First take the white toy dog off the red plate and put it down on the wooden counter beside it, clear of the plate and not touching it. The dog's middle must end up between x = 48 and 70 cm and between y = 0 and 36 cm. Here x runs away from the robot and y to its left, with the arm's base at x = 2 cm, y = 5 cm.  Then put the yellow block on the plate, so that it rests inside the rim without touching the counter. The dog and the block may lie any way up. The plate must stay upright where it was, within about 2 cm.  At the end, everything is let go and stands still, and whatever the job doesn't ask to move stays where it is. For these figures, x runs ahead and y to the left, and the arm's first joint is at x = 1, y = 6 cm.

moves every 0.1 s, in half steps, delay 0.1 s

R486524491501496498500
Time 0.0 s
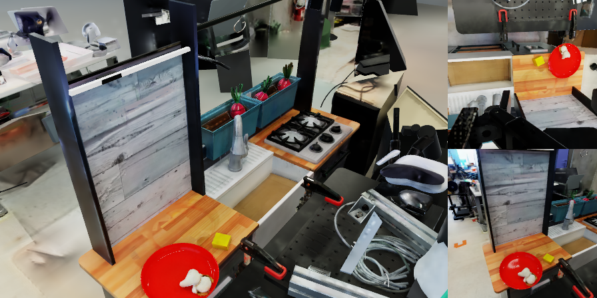C534 R547549436485597483439477424087e617477344

R472550480500494496500
R466560477503492495500
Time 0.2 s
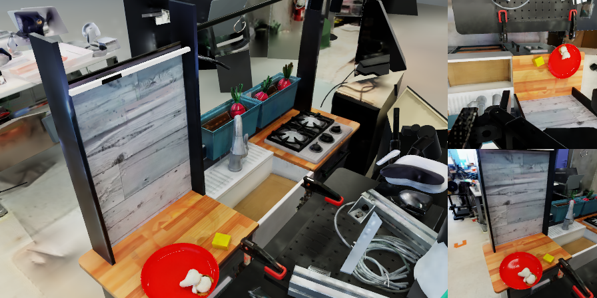C534 R547550436486597482439477424087e617477344

R458572476503492493500
R455578474505492494500
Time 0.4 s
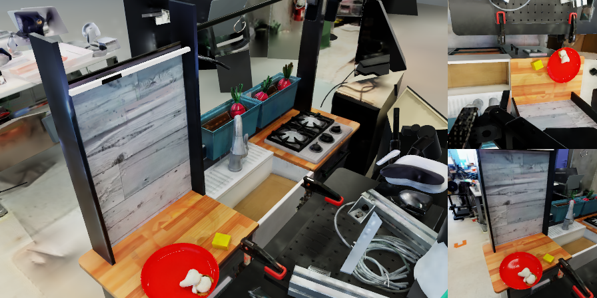C534 R545555434488598481441478423087e616477345

R454582472505492494500
R467560480505494494500
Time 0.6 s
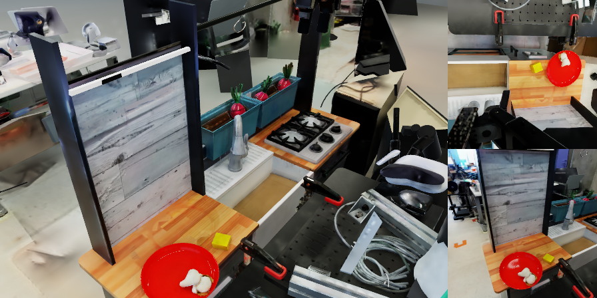C534 R541560431490598481443479421087e614476346

R467562480505494494500
R466564479505494494500
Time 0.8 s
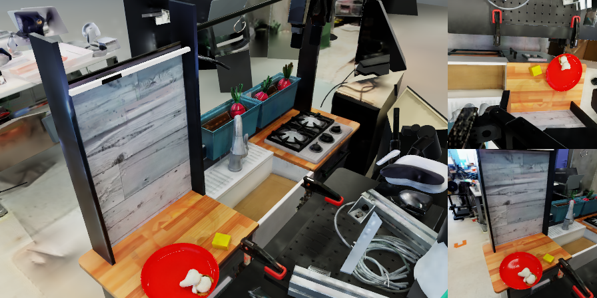C534 R538565429492598481445480419087e613476347

R460574477505494494500
R468558483505496494500
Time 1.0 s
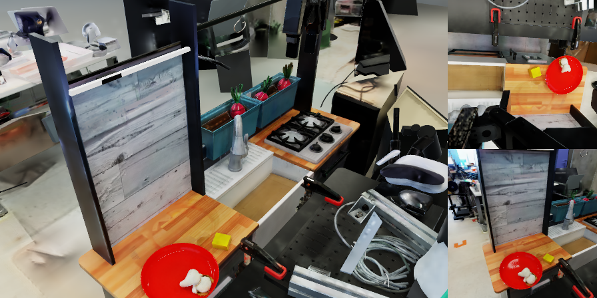C534 R536570428494598481446481418087e611476348

R466562482505496494500
R463566480507494494500
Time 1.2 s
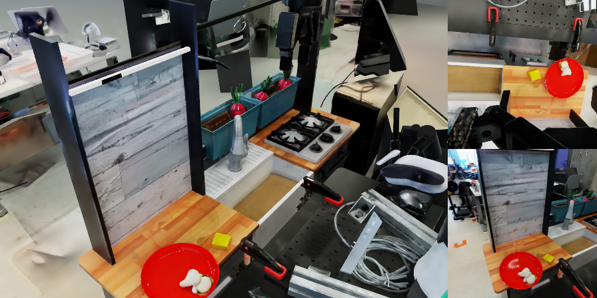C534 R533575426496598481447482417087e609475349

R458576476508494493500
R467560480505496494500
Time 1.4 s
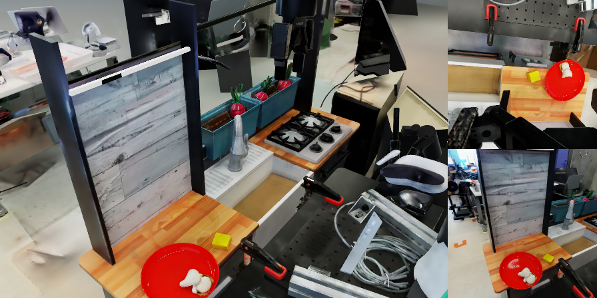C534 R531579424498598482449483416087e607475350

R467562480505496494500
R465566481505494494500
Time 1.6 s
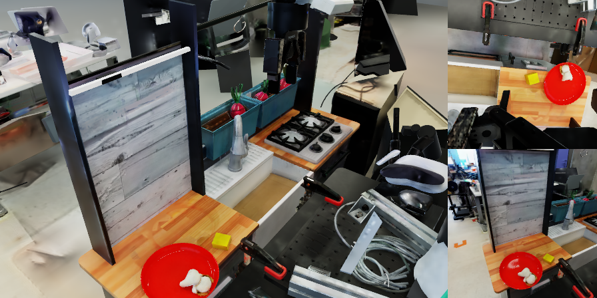C534 R528584422500598482450485415087e605475352

R457574478505492494500
R466558482505496494500
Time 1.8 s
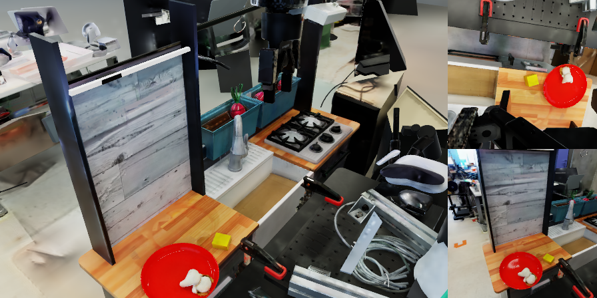C534 R526588420502598482452486413087e602475354

R465562481505496494500
R462566482505494494500
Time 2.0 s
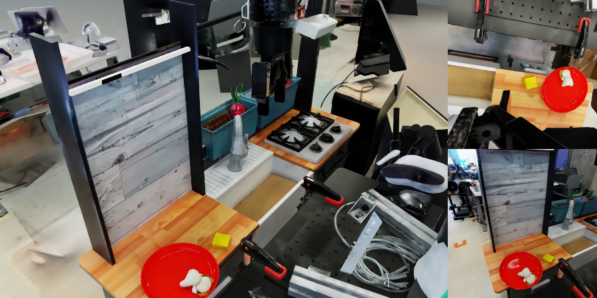C534 R523593418504598483454487412087e599475356

R457576478507492494500
R466560482506496496500
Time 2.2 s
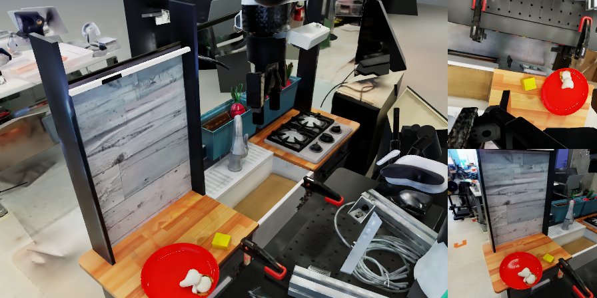C534 R521598416506598483455488411087e595475357

R465564481505496494500
R463566480505494494500
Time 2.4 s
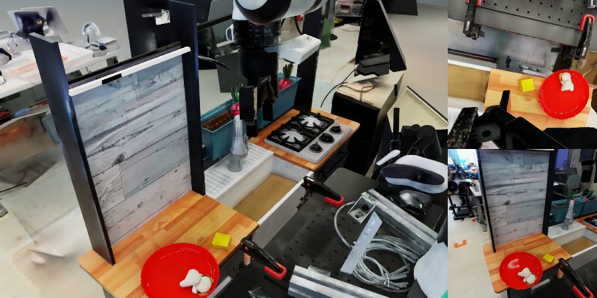C534 R518603414508598484457489410087e591476359

R457574478505492494500
R465556486505494494500
